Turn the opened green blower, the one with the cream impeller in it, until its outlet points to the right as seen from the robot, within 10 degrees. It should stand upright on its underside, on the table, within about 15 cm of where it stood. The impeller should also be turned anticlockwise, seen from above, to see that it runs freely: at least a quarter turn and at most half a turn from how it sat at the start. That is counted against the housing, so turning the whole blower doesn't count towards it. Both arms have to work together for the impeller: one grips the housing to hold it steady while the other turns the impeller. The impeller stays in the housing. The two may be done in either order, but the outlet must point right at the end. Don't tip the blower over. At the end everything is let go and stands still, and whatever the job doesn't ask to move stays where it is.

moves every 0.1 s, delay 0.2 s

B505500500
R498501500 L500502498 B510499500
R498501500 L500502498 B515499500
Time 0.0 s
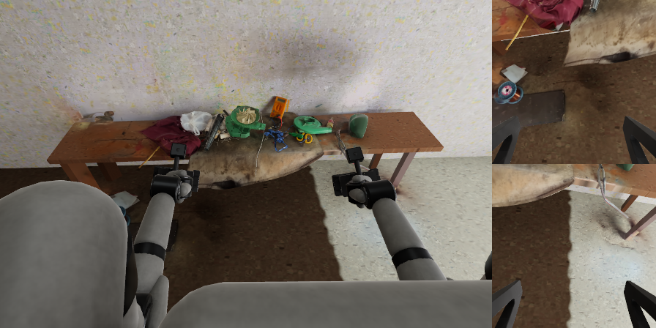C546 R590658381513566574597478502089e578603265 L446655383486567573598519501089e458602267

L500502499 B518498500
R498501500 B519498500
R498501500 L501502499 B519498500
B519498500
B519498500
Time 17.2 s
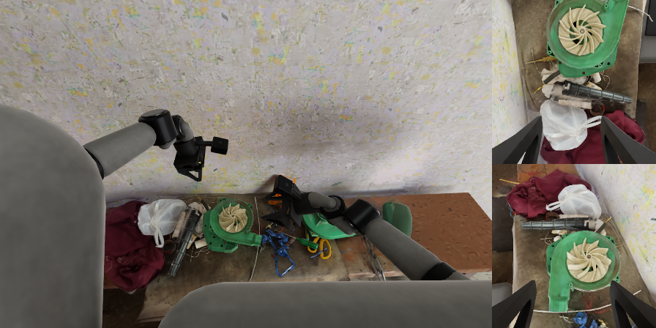C546 R515648346416551521520493598063e595596258 L468636368518598500499501400050e431559286

hold
R500507500e500506501 L500507500e500507500
R500514500e500513501 L500514500e500514500
R500518499e502519500 L501519499e499518500
R500521499e503524500 L500521499e498521500
R501522499e502524500 L499523500e499523500
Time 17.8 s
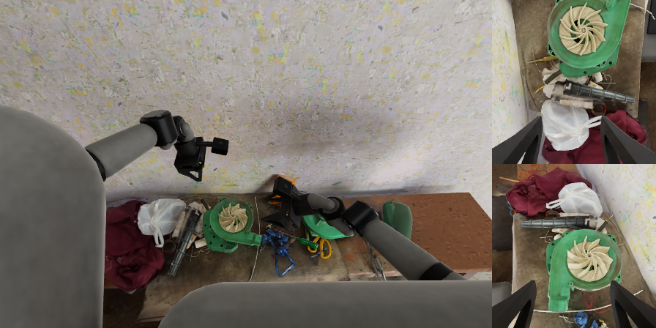C546 R515650346416551520519492598063e594596259 L469636368517598501498501400050e432560286

R502523500e502523500 L498522500e499523499
R502522501e501522500 L499521501e499522499
R502522501e501522500 L498521500e499522499
R501520500e502522500 L500521499e499521500
R501522500e503524500 L500522500e499522500
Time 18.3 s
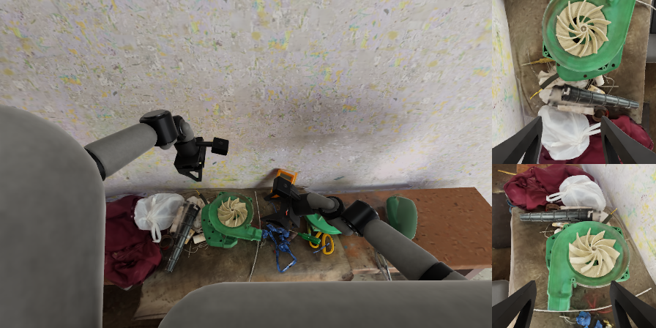C546 R514649346416551520519492598063e594596259 L468637368517598500498501400050e431560286

R503523500e502524500 L499522500e499523500
R502523500e502522500 L499521501e499522500
R502522500e501522500 L499522500e499522500
R502522500e501522500 L500521500e499522500
R502522500e501522499 L500522500e499522500
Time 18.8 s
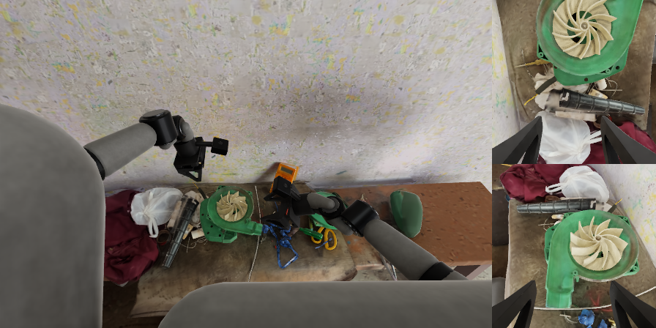C546 R514649346416550520519492598063e594596259 L468636368517598500498501400050e431559286

R502522500e501522499 L499522500e499522500
R503522500e501521500 L500521500e499522500
R503522500e501521500 L500521500e500522500
R502515500e502516500 L501515499e499515500
R501511501e502513500 L500510500e499510500
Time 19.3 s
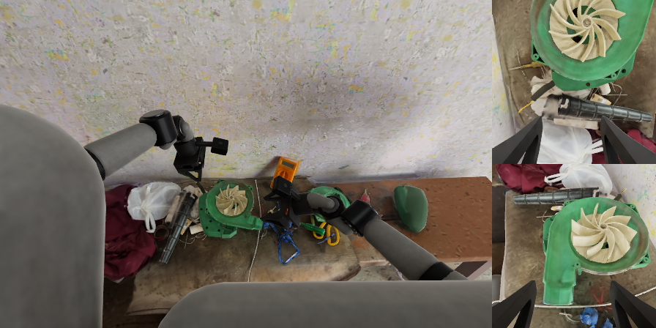C546 R514649346416550520519492598063e594596259 L468637368517598500498501400050e431559286

R501507500e502509500 L500506500e499506500
R501505500e503508500 L500504500e499505500
R502506501e502507500 L500504501e499506500
R503505500e502505499 L498504501e499505500
R502504500e502505499 L499503501e499504500
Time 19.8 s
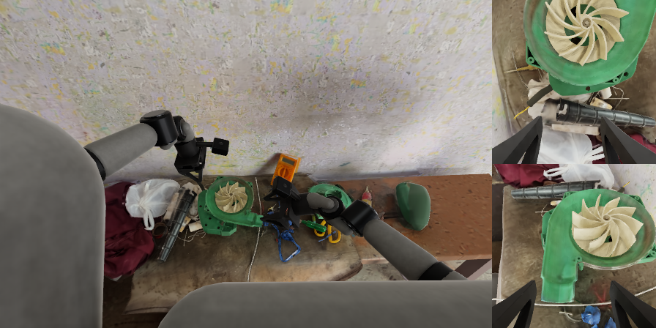C546 R514649346416550520519492598063e594596259 L469637368517598500498500400050e431559286

R502504500e502505500 L499503500e499504500
R502504500e503506500 L500503501e499505500
R501504500e503507500 L500503501e499505500
R502506500e502506500 L499504501e499505500
R503505500e501505499 L499505499e499504500
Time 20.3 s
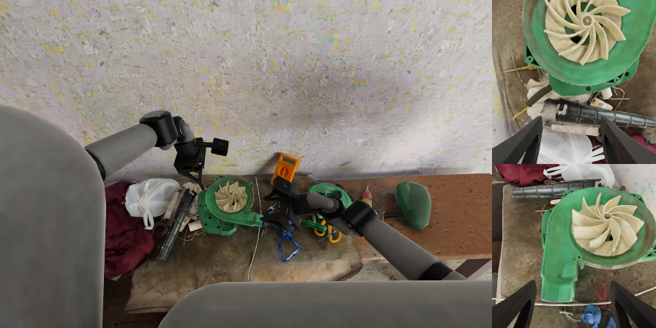C546 R514649346416550520519492598063e594596259 L468636368517598500498501400050e431559286

R503505500e501504499 L499504500e499504500
R502504500e502505500 L500504500e499504500
R501504500e502505500 L500504499e499505500
R501505500e502506500 L500504500e499505500
R501504500e502506500 L500503501e499504500
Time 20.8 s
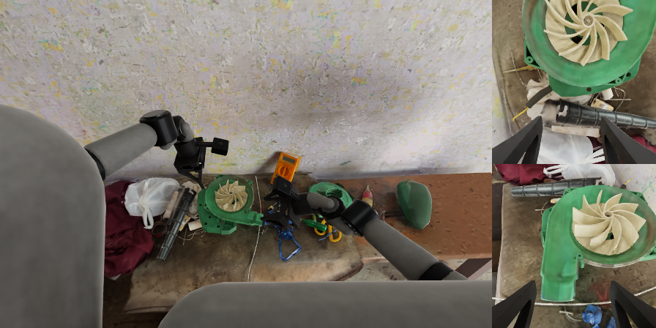C546 R514649346416550520519492598063e594596259 L468637368517598500498500400050e431560286

R501502500e503506500 Le499503501
R501502500e503506500 Le498502500
R502503501e502505500 Le499502500
R503503500e501502499 Le499502499
R502502500
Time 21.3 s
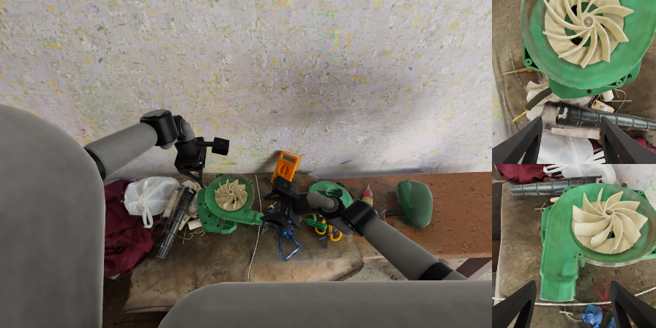C546 R514649346416550520519492598063e594596259 L469636368518598500498500400050e431559286

hold
hold
hold
hold
hold
